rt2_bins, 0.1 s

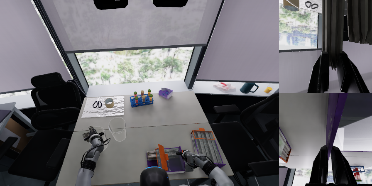R 256 -234 81, 46 2 -89, -3 100 1, 5. L 372 361 254, 80 46 -39, -51 86 -3, 8. Camera -48 46 1020, 69 -1 -72, -4 -100 -3

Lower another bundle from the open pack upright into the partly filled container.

0 128 128 128 128 128 128 255 127 130 123 126 127 128 255
